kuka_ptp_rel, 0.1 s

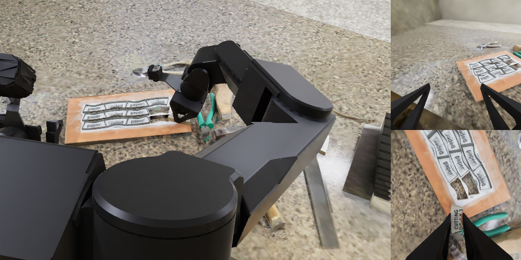R joints -63 19 76 -49 -50 52 48, 540 -87 45, 4 34 -94, 99 -13 0, 22. L joints -5 -4 0 105 5 0 -31, 442 213 68, 93 -2 -36, -2 -100 2, 99. Camera -195 -264 803, 67 13 -73, 19 -98 0

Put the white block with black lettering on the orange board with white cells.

R: PTP_REL {A1 0.06, A2 -0.04, A3 0.01, A4 0.06, A5 0.07, A6 -0.01, A7 -0.04}
R: GRIP(0.0)
